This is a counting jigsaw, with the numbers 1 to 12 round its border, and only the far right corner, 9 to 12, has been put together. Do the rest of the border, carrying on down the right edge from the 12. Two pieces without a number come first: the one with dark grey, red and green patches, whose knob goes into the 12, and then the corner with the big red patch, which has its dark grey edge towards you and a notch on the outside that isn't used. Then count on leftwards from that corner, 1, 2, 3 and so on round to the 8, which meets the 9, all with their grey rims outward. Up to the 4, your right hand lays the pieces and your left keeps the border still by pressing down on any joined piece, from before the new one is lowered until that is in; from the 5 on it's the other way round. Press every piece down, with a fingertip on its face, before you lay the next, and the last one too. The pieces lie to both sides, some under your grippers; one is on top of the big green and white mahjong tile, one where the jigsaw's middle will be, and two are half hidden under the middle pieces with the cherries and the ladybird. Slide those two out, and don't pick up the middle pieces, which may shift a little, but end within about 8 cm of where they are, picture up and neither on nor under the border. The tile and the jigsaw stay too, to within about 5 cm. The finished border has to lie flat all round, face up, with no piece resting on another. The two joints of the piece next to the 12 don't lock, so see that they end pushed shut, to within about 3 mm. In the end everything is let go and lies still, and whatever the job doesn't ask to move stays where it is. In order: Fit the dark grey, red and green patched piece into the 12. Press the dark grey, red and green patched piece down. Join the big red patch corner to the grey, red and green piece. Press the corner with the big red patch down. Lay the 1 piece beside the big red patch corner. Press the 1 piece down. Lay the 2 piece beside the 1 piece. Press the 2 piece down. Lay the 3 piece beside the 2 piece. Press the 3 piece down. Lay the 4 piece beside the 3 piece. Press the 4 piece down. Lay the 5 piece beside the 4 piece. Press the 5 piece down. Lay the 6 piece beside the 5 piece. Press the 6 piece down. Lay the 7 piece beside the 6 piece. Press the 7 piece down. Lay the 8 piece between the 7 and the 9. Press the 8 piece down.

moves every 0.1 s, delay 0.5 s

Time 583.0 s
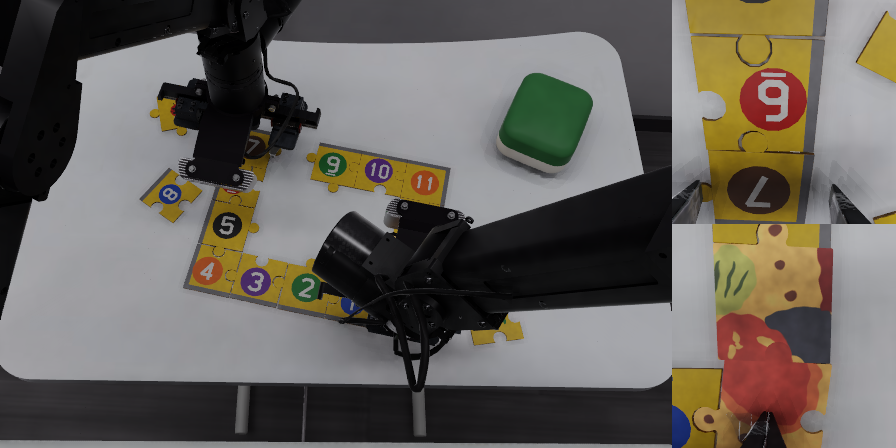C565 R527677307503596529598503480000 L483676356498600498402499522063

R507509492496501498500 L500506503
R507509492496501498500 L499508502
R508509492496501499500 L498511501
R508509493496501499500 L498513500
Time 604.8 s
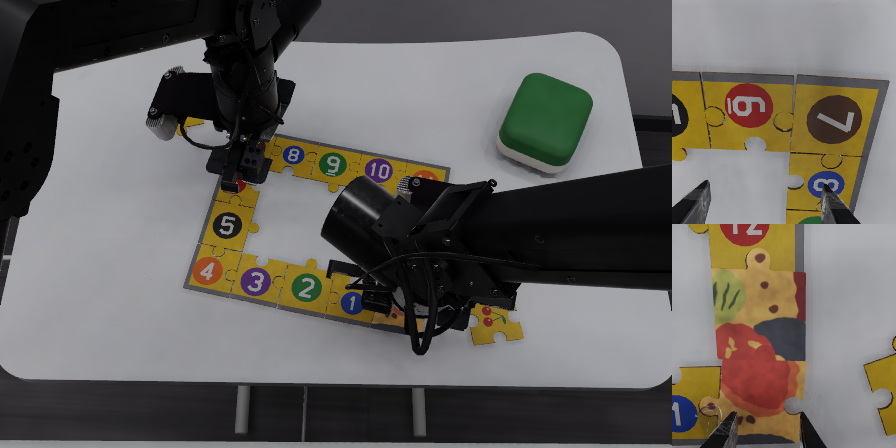C565 R529670308505597525598500478030 L487668347500600498522502598055

R530479506490497502500 L470486480
R519486503493497502500 L480491486
R507494499496498502500 L491497493
R502498498 L497499496
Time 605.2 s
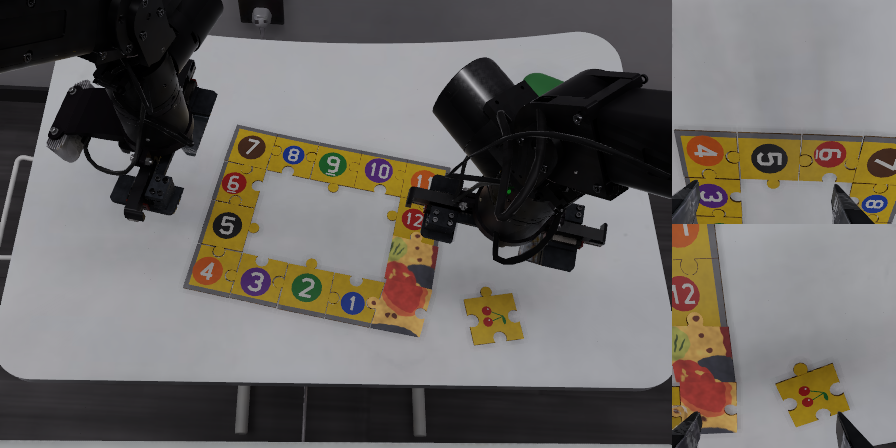C565 R548655317502599510597500476065 L466657333500600499522501598065

R499500498
hold
hold
hold
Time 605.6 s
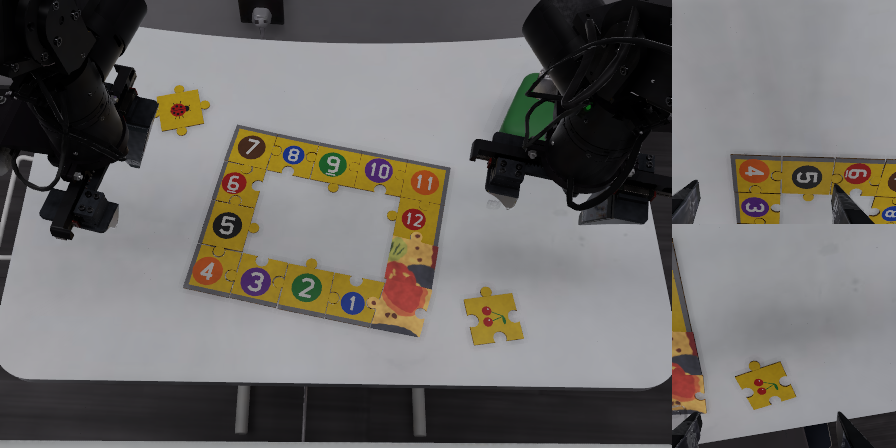C565 R558647321501600501598500478065 L456652327499600499522501598065

hold
hold
hold
hold
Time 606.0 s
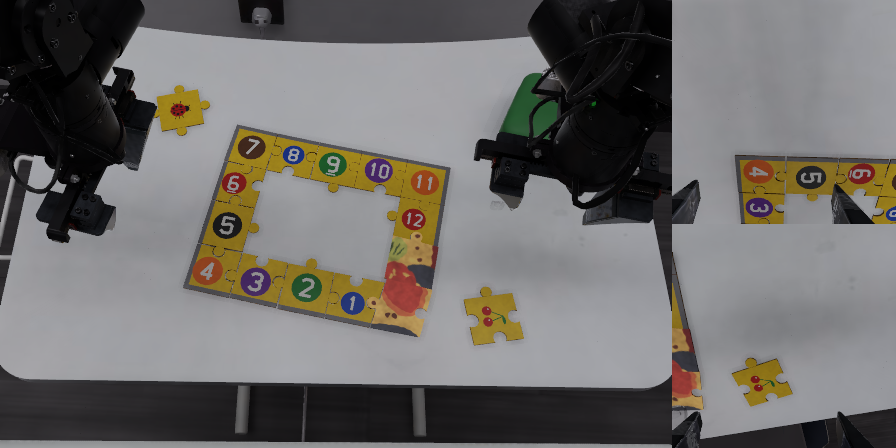C565 R559647321500600500598500479065 L456651326499600498523502597065

hold
hold
hold
hold
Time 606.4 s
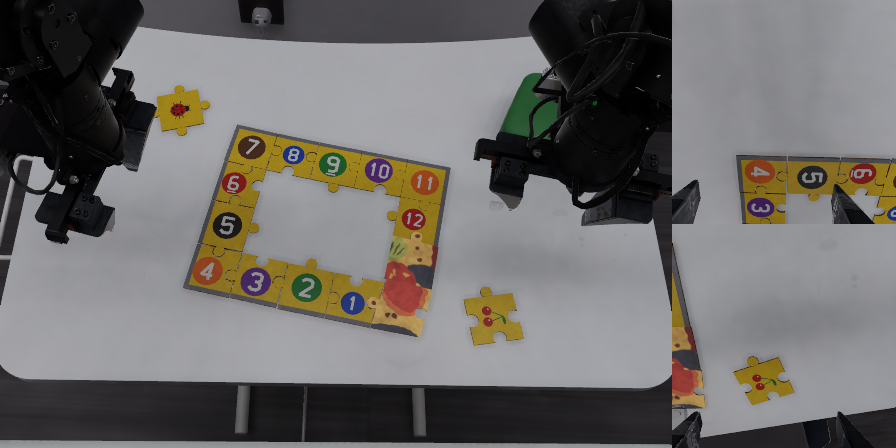C565 R559647321500600499598500478065 L456651326499600498523502597065

hold
hold
hold
hold
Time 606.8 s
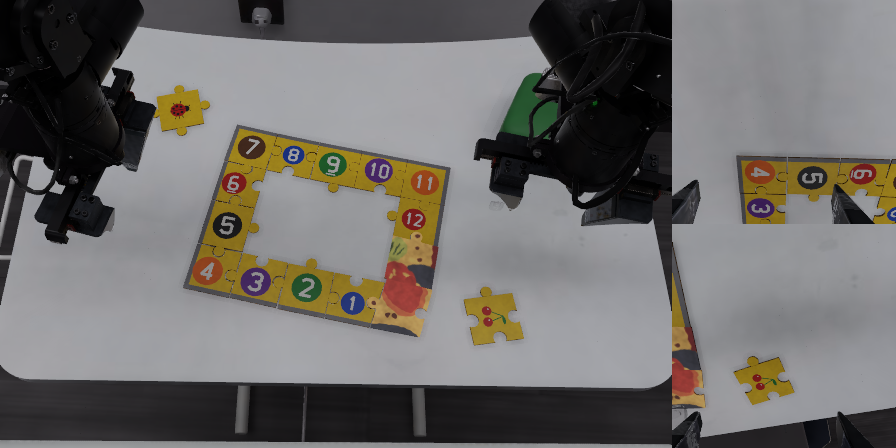C565 R559647321499600499598500478065 L456651326499600499523502597065

hold
hold
hold
hold
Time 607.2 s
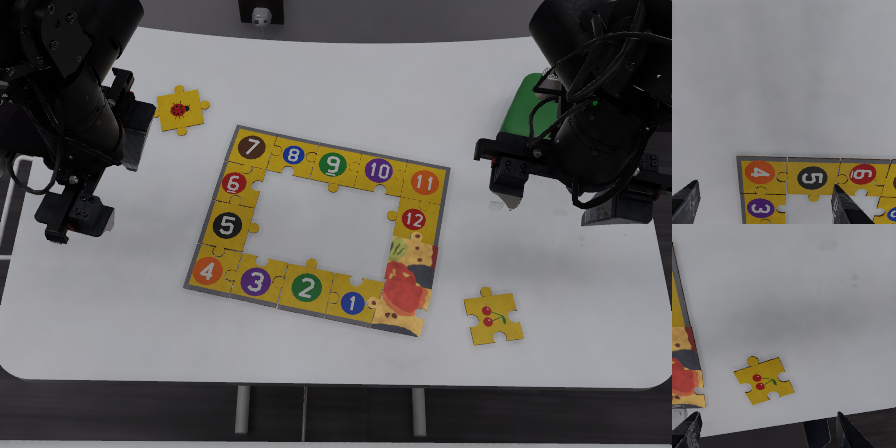C565 R559647321499600499598500478065 L456651326499600499523502597065

done
